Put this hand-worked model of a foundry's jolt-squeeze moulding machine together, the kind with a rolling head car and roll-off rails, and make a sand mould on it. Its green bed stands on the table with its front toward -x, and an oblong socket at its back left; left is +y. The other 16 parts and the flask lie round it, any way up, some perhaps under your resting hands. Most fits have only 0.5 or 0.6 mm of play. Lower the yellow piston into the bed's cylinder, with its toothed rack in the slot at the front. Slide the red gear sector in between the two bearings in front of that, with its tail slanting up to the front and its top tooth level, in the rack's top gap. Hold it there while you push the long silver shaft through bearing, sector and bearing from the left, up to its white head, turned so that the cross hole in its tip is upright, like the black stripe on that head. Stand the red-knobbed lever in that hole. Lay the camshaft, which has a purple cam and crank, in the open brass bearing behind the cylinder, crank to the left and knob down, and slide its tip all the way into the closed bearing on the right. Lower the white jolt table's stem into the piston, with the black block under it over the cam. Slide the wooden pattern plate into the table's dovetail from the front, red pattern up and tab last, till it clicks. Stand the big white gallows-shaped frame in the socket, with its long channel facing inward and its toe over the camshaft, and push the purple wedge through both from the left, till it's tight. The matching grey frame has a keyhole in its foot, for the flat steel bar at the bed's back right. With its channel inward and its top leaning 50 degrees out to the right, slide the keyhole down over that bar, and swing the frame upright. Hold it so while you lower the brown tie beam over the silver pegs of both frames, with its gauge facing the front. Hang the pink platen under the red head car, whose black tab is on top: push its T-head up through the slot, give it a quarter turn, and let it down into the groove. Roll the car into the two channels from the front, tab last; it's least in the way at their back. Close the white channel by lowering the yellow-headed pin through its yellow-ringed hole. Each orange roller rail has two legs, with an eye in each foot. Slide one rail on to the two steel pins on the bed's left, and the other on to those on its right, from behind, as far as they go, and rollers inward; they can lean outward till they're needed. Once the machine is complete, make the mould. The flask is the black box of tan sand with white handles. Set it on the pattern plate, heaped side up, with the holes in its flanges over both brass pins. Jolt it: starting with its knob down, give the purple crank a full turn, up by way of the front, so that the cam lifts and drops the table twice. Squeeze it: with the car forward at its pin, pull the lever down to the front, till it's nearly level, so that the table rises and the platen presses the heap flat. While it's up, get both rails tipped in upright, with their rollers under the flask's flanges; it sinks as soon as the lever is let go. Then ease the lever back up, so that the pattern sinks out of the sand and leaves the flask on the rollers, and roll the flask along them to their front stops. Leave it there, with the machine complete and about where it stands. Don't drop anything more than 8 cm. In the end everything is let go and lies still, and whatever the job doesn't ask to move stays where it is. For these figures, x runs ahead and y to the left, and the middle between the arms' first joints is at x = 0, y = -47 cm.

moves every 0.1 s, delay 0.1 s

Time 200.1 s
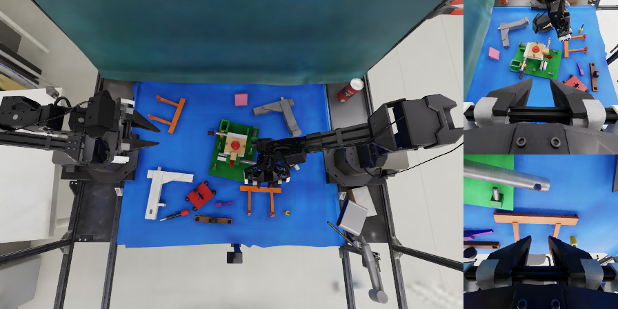C578 R536687257504590456600497504028 L454627288581558502502501400028

R523507493491508502500
R517506497493507501500
R510504500496505500500
R506502501498504499500
R504501501499503499500
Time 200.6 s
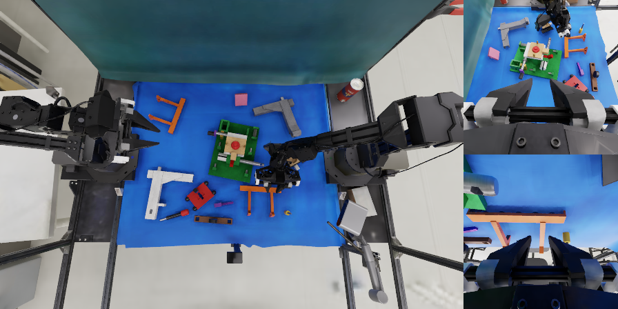C578 R543690254498584446600501497028 L454627288581558502502501400028

R504500502
R504501502
R503500502
R502501502
R501500502
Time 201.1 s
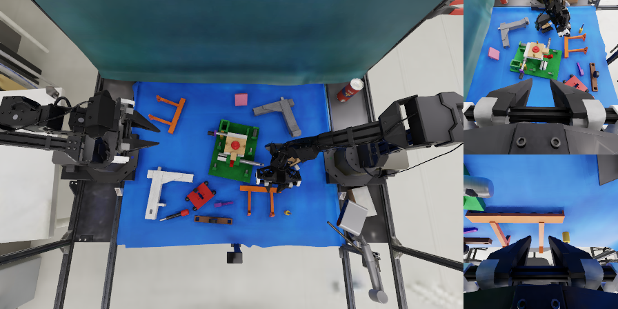C578 R544690254497584445600500495028 L454627288581558502502501400028

hold
hold
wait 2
R501508495
R500513491
R500515491
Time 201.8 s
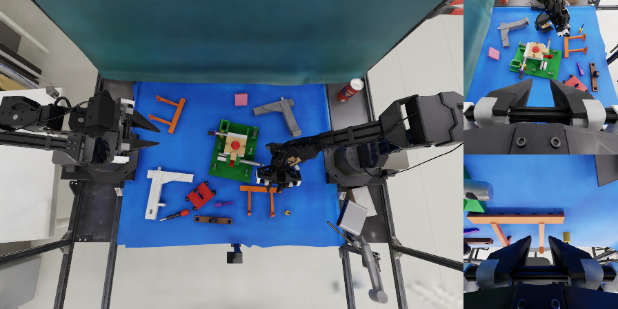C578 R543690254496583445600501494028 L454627288581558502502501400028

R502515489
R502514490
R503513491
R504513492
R504511492
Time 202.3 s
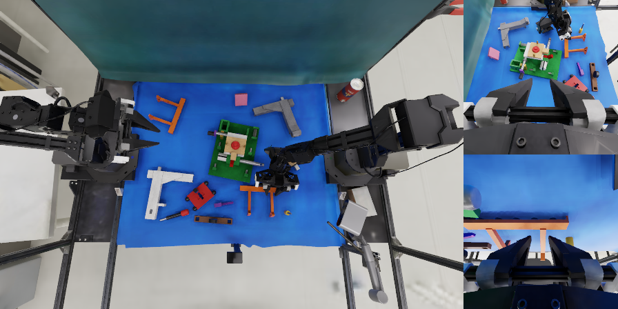C578 R543695251495583445600501493028 L454627288581558502502501400028

R504511492
R504510493
R503509494
R503508495
R504506495
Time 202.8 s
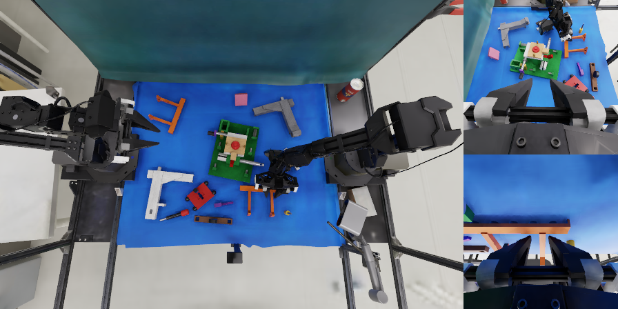C578 R543697249496583445600501493028 L454627288581558502502501400028

R504505496
R504505497
R504505497
R503504497
R503503498
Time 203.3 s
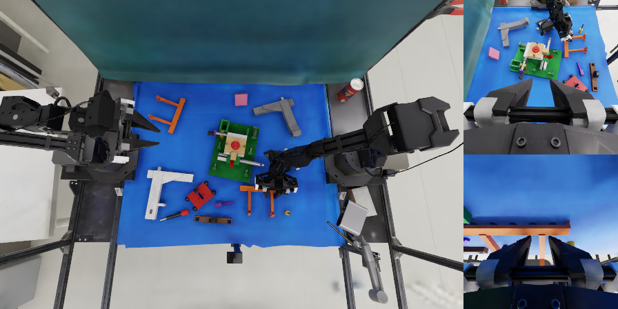C578 R543698249496583445600500494028 L454627288581558502502501400028

R502502499
hold
hold
hold
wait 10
R500500500499501500472
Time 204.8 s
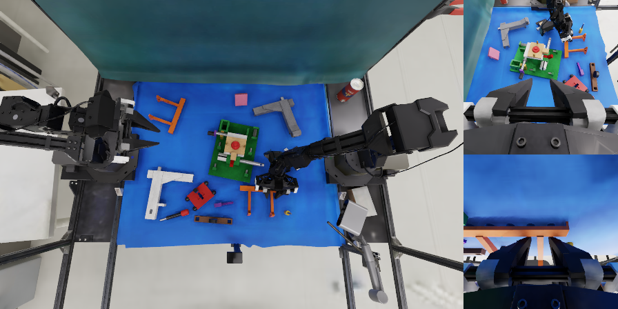C578 R544699248497584445600500494028 L454627288581558502502501400028

R500501500500501500472
R500500500500500500486
R501500500500500500492
R500500500500500500492
R500500500500500500492
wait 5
R500489500
R500478500
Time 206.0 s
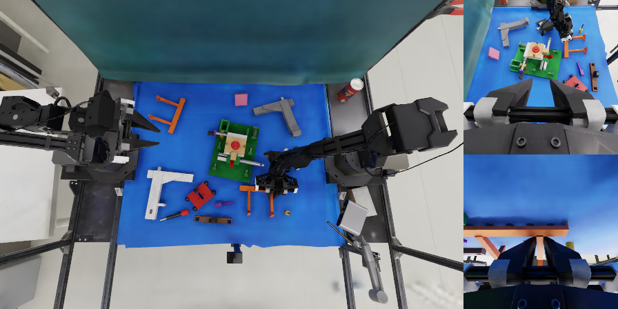C578 R544698248497584445600499494009 L454627288581558502502501400028

R494467513505499509492
R486461527511498518492
R479465547519498528492
R476471561525498534492
R475469566528498537492
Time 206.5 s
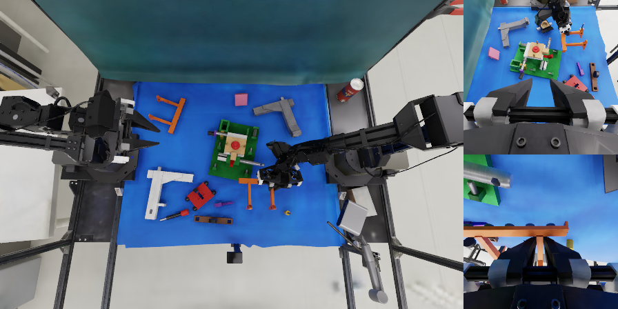C578 R541688258481589459598521499009 L454627288581558502502501400028

R477466565529497536492
R481460562531495536492
R484457561533495536492
R488454555536494535492
R491454551538493534492
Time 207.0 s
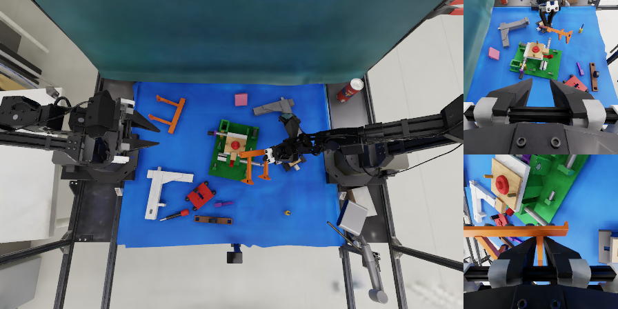C578 R533674285437577495574562526009 L454627288581558502502501400028

R495459540542490531492
R499465532544488528492
R504483519545487521492
R507498509547485515492
R511513500545485509492
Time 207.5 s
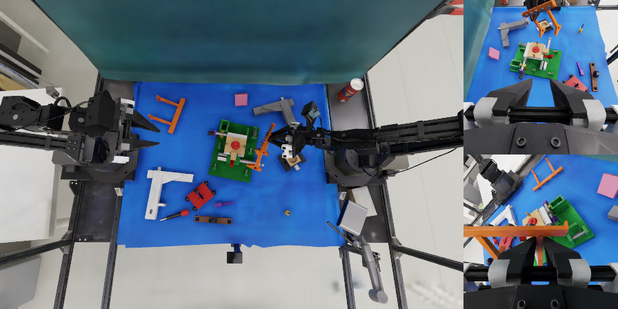C578 R534662300411541519539549577009 L454627288581558502502501400028

R513519492542485506492
R511517491532488504492
R508513492523491503492
R502512496512495502492
R498512498505498501492
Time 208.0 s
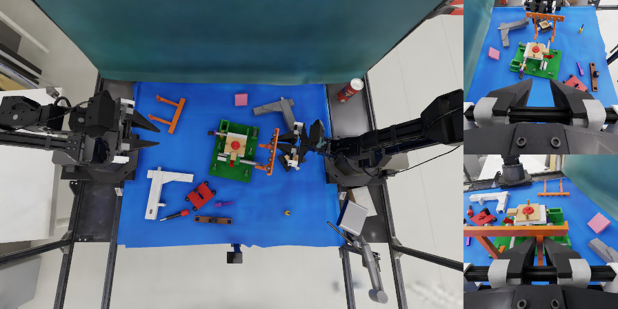C578 R539670298405526519520502598009 L454627288581558502502501400028

R494512499
R493511500
R491509500
R491506501500500503492
R493504500
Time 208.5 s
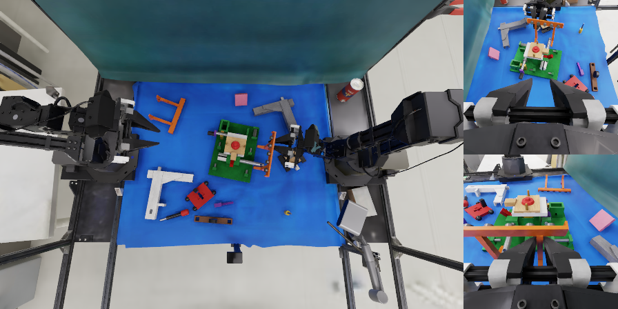C578 R537676298405527519520500598009 L454627288581558502502501400028

R494502501
R495499500
R496497501
R496497501
R496496501
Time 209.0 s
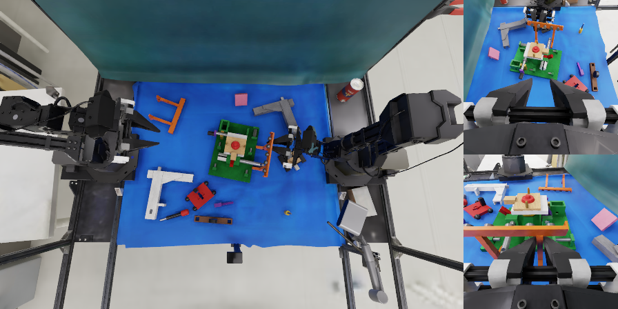C578 R536678297405526519519500598009 L454627288581558502502501400028

R497496502
R497497502
R497496501
R499498501
hold
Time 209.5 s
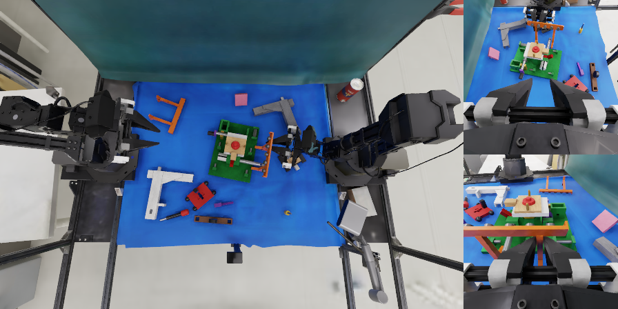C578 R536677297405525518519501598009 L454627288581558502502501400028

hold
R498500500
R498500501
R497501502
R498502501
R497502500
R497503501
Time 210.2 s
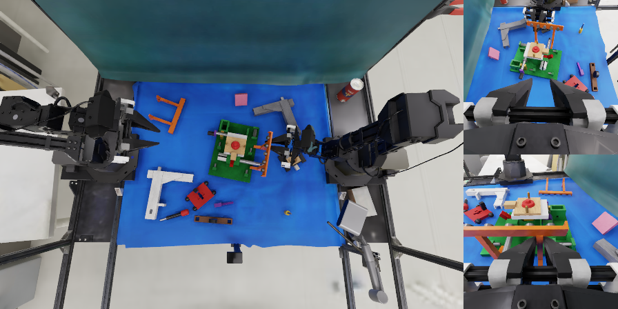C578 R534677298405524519519501598009 L454627288581558502502501400028

R495502502
R493502502
R491502502
R490503502
R488503502
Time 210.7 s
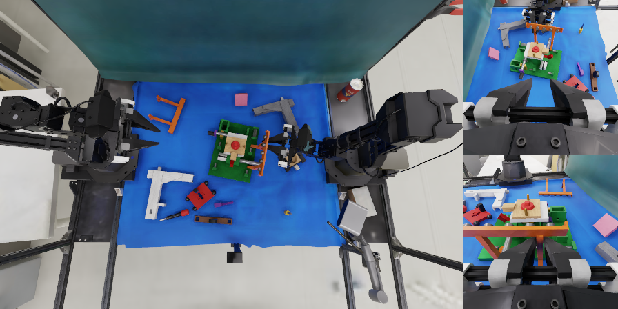C578 R531677299405523519519501598009 L454627288581558502502501400028

R489502502
R493502502
R494502502
R493502501
R492502501
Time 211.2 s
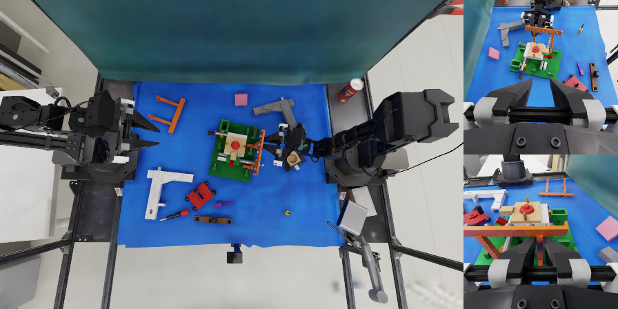C578 R527677299405524518519501598009 L454627288581558502502501400028

R493502501
R493501502
R495500501
R496500501
R499501501
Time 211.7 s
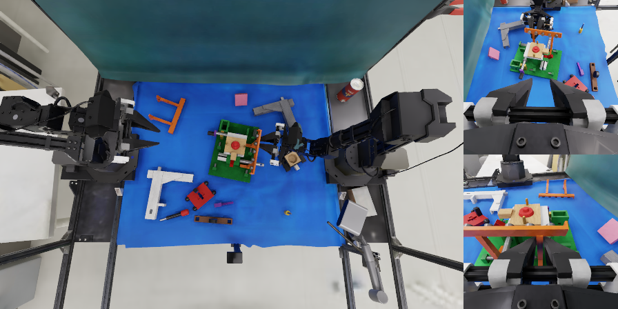C578 R525677300405524518519502598009 L454627288581558502502501400028

R499501501
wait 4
R500500499501500501492
R500502499
R500501498
R499500497
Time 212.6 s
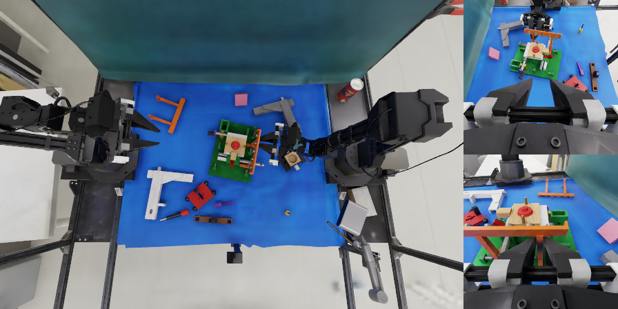C578 R524678300405524519520501598009 L454627288581558502502501400028

R499499496
R499500494
R499499493
R499499494
R499499494
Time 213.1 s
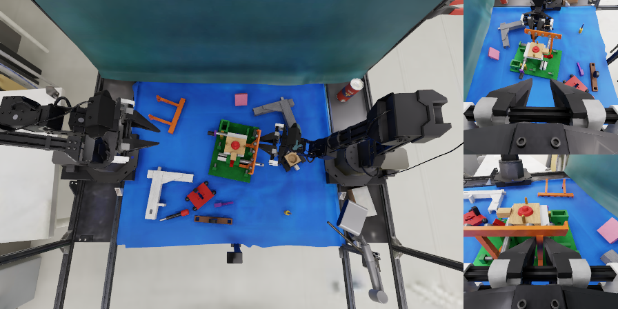C578 R524678300405524520520501598009 L454627288581558502502501400028

R499499495
R499499493
R498499493
R498499492
R498499492
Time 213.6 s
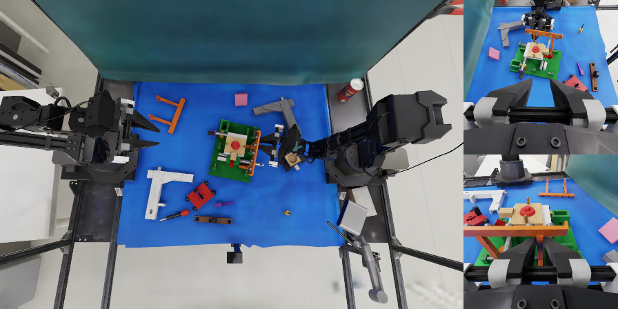C578 R524678299405524520521501598009 L454627288581558502502501400028

R499499492
R499499493
R499500493
R499499493
R499499493
R499500493
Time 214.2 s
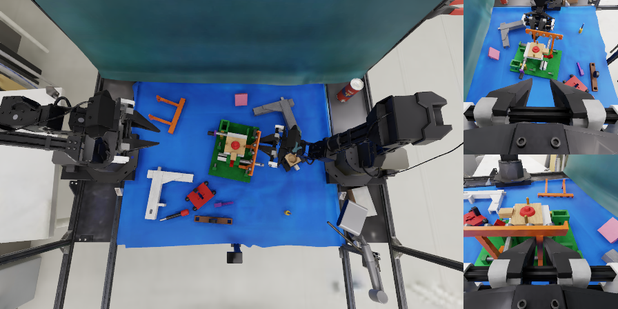C578 R524678299405524521522500598009 L454627288581558502502501400028

R499499493
R499500494
R499500495
R499500495
R500501496
R500501497
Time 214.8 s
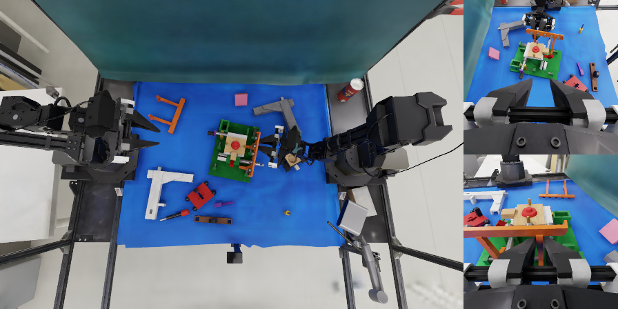C578 R524678298405523520521500598009 L454627288581558502502501400028

R500501498
R500500497
R500500498
R500501498
R500500498
R500501498
hold
R500500498
R500501498
R500500497
R500501497
R500501498
R500500499
R501501500
R501500501
R501500502
R501501502
R502500502
R501501502
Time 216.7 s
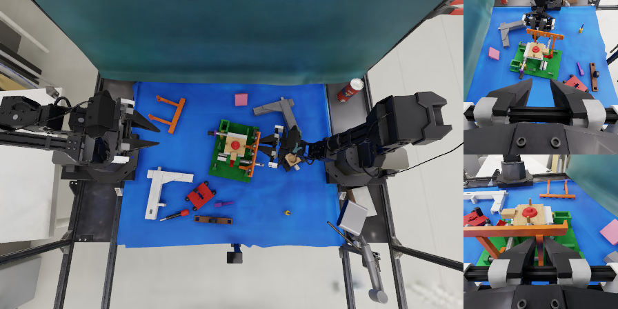C578 R524678298405523519520500598009 L454627288581558502502501400028

R501500502
R502500502
R501501502
hold
R501501502
R502500502
R502500501
R502501502
hold
R501501502
R502501501
R501501502
R502501504
R501500503
R502501504499500499492
R502500504498500500492
R502501504
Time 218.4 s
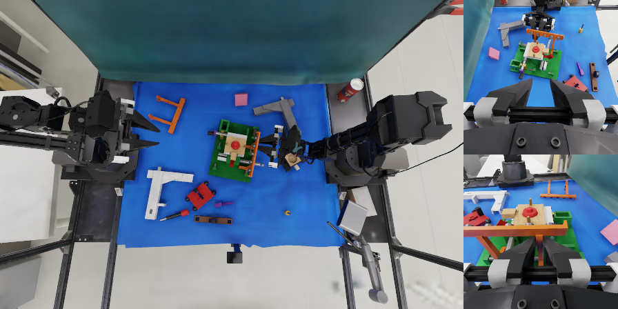C578 R524678298404523518519501598009 L454627288581558502502501400028

R502500504
R502500504
R502500504
R502500503
R502500504
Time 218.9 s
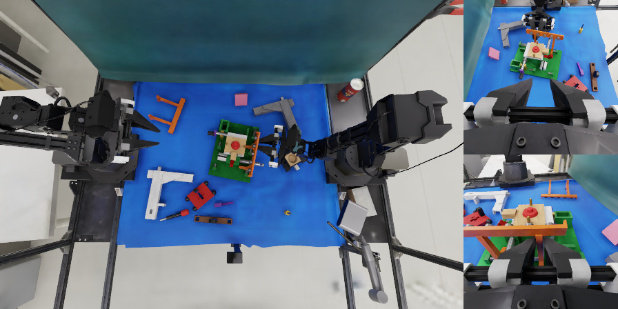C578 R524678298404523517518502598009 L454627288581558502502501400028

R501499504
R501500503
R501500503
R501499503
R501500503
R501500503
R501500503
R500499503
R500499502
R500500502
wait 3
R500500501
R500500502
hold
R500499501
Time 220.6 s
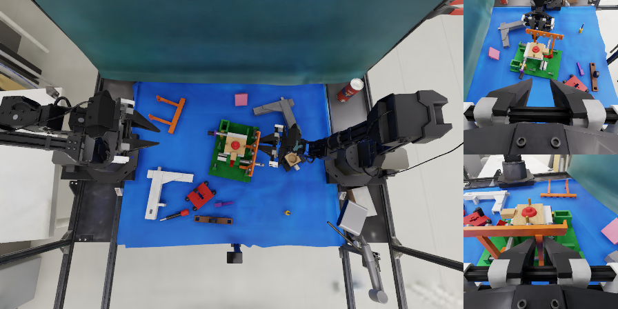C578 R524678299404523518519502598009 L454627288581558502502501400028

hold
hold
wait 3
R500500501499499500492
hold
R499500502498499500492
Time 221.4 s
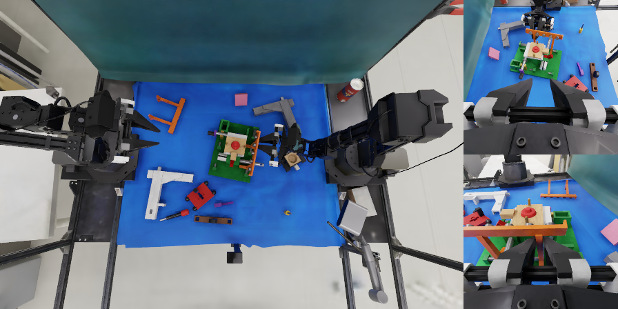C578 R524678299404523517518502598009 L454627288581558502502501400028

R499501499
hold
hold
hold
hold
hold
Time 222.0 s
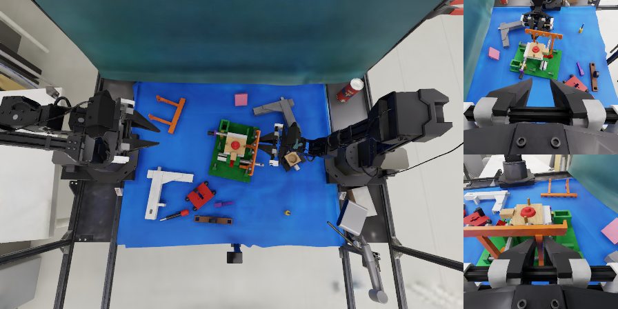C578 R524678299404524516518504598009 L454627288581558502502501400028

hold
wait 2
R499499499499500501492
hold
R499500498
R499500497
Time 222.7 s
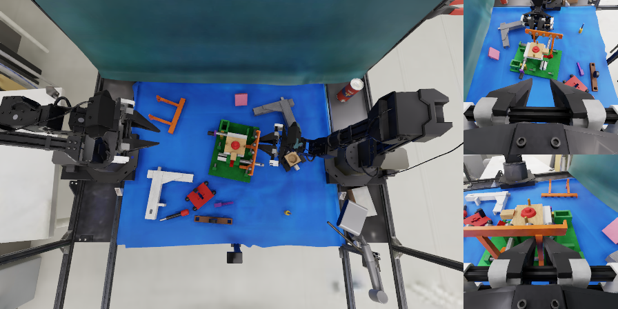C578 R524678299404523516518505598009 L454627288581558502502501400028

R499501497
R499501496
R499501496
R499501496
R499501496
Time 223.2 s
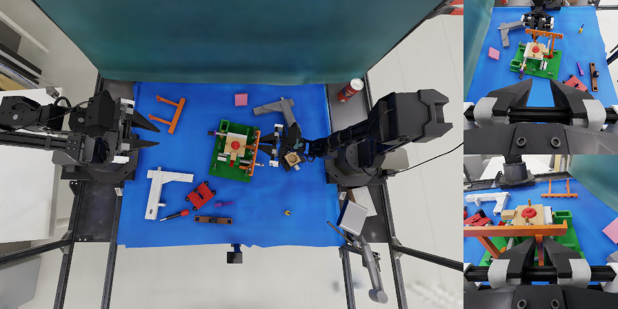C578 R524678299404523517518505598009 L454627288581558502502501400028

R499501495
R499502494
R498501494
R498501493
R498500493
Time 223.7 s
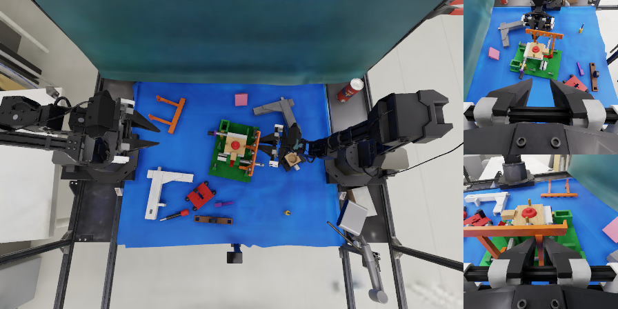C578 R524678298404523517519505598009 L454627288581558502502501400028

R498501494
R498501494
R498501494
R498501494
R498500495
R498500495
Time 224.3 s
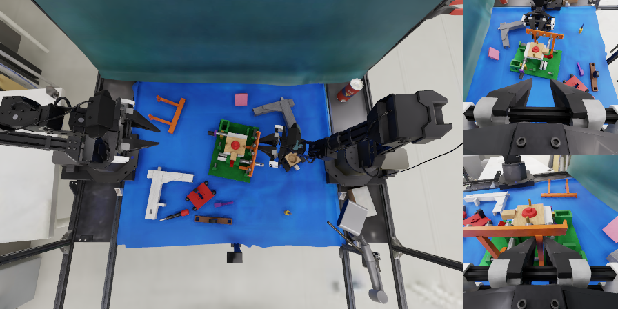C578 R524678298404523517519505598009 L454627288581558502502501400028

R499500498
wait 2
R500501500
R500500499
R500500496500500501492
R501500496501500502492
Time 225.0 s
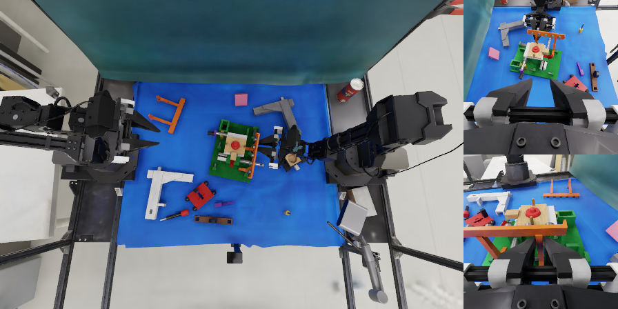C578 R523678296404523516518505598009 L454627288581558502502501400028

R501501494
R501500494501500503492
R501500494500500503492
R501500495500500503492
R501500495
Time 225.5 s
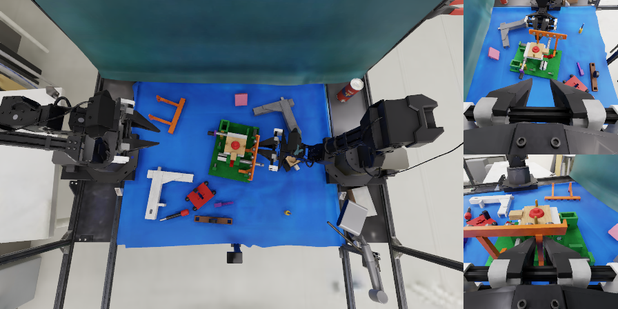C578 R523678294403519517518505598009 L454627288581558502502501400028

R502500496
R501501497
R502501497
R501500497
R501500497
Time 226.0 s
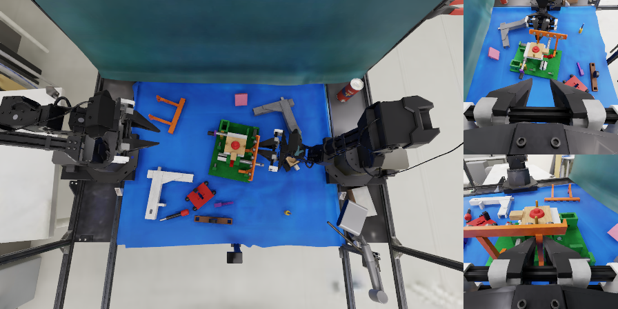C578 R523678294403518517519505598009 L454627288581558502502501400028

R501501497
R501500497
R501501497
R501501497
R501501498
R501500498
R501500498
hold
R500500499500499500514
R501500501500500500514
R500501501501500500511
R501500506
R501501506
R500501507
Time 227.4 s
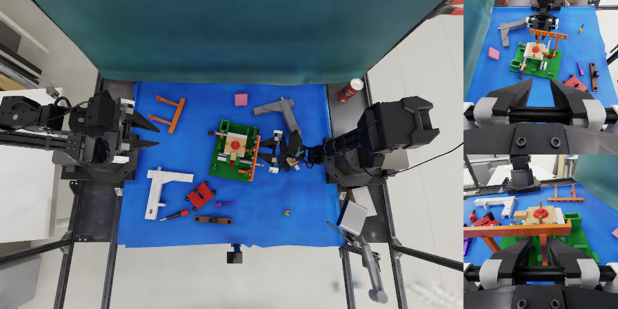C578 R523678293403517515516506599023 L454627288581558502502501400028

R500500507
R500501506
R501501507
R501501506
R500500506
R501501506
R501501505
R501501504
R501501503
R500500502
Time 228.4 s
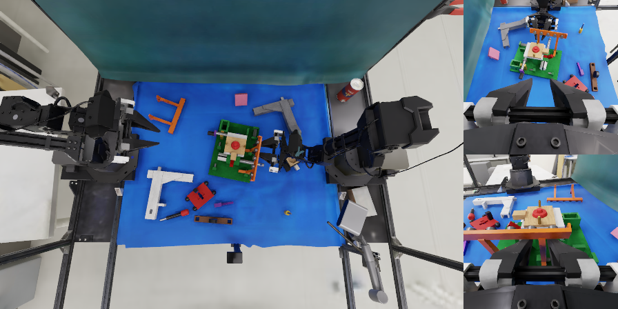C578 R523678293403517516517505598023 L454627288581558502502501400028

hold
hold
hold
R510498499 L503510505502500506500
R520497498 L506519510505499512500
R529493497499501498500 L509532518508498520500
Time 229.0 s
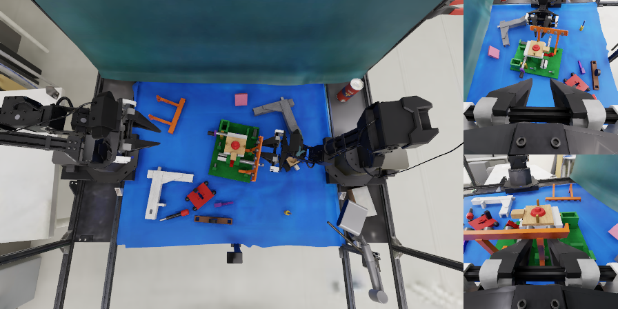C578 R526678294403518517518504598023 L455631289577564504502503400028

R533490495498500497500 L510539523510499525500
R528491495496499493500 L508545527510500529500
R523496497495499489500 L504547530509500531500
R520498499495498487500 L499548530508501532500
R519499499496498486500 L495547530507501533500
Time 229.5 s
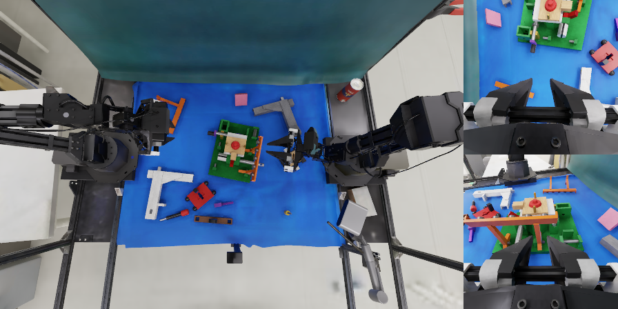C578 R538675293406530516519507598023 L458653300541590515496518402028

R514496498497497487500 L491545530505502533500
R510493496497496487500 L487544530503502533500
R503484494499495489500 L483542530502502533500
R496475493500494491500 L480540528501503533500
R491463492501494492500 L476539526499503533500
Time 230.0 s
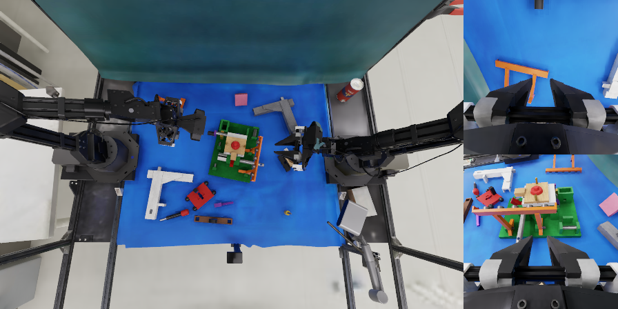C578 R543672292412546510515508599023 L454672312496598519483518403028

R490455492501494493500 L474536526498503532500
R494444491502494495500 L474529522497502528500
R498437492502494496500 L476523518496502525500
R508432494503495496500 L482514512497501518500
R515429494504495496500 L486509509498501513500
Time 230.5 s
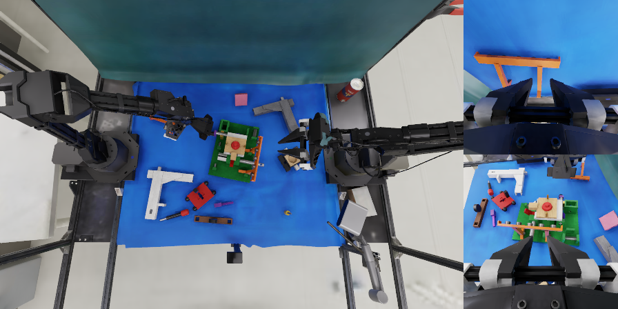C578 R542652289416555504507504600023 L444688322454587516474504404028

R520437496504496497500 L492501505499501506500
R521447496503497498500 L496497502
R517461497502498499500 L498495501
R513470497 L499494502
R506480497 L499494501
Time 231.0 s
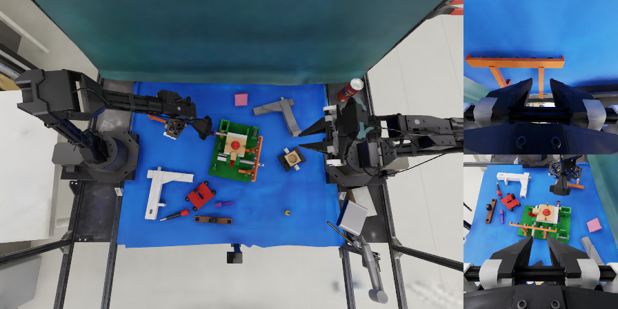C578 R551631288419558503503499600023 L441691323447583515472500404028

R501487497 L500495501
R498491498 L500496501
R497492497 L500497500
R497492498 L500498500
R496492498
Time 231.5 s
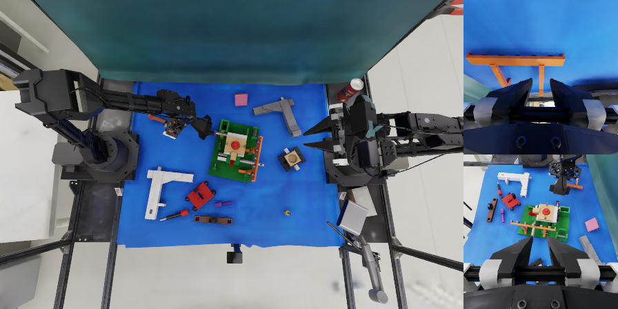C578 R552628288419558503503498600023 L441690323447583516472501404028

R497494498
R498498498
R499500498
hold
hold
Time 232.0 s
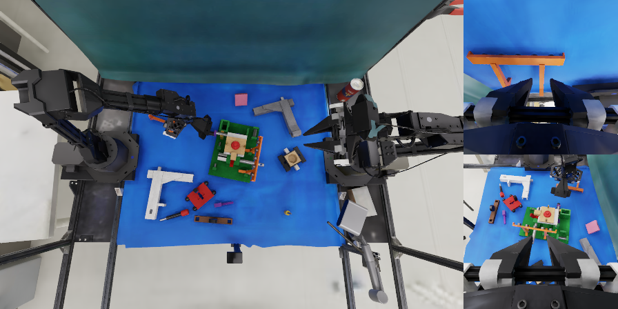C578 R551627287419558502501498600023 L441690323447584516472501404028

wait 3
L495507501
L491513502
L490513503
L490513503
L490514501
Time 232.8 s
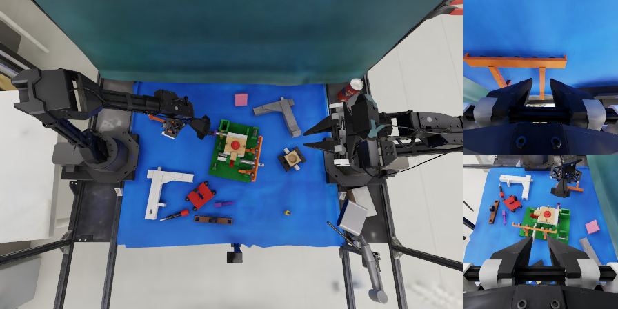C578 R551627287418558502502499600023 L439692324449584516472501404028

L491513501
L491512501
L492511501
L492511500
L493509500
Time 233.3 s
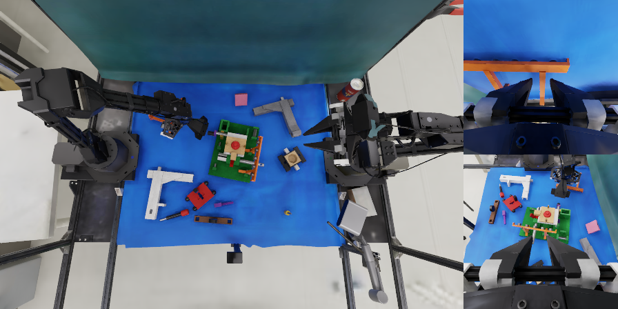C578 R551627287418558502502499600023 L437696325449584516472501404028

L493508500499499503500
L494508500
L495507500
L495505499
L495504499
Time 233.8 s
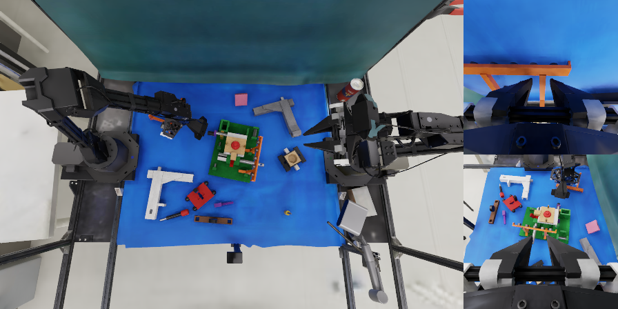C578 R551627287418558502502499600023 L436697325448584516472501404028

L496504499
L496504500
L497503500
L498502499
L498502499
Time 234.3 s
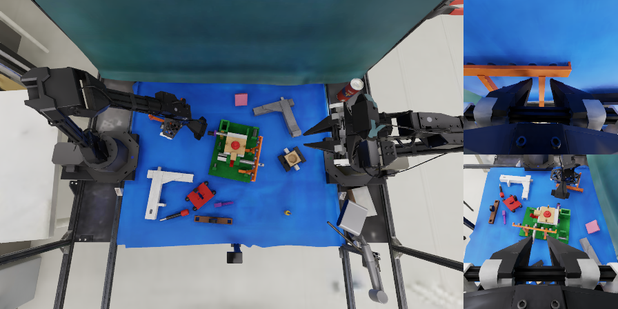C578 R551627287418558502502499600023 L435698325447583515472500404028

hold
hold
hold
hold
L501500500500500500472
L500500500500500500472
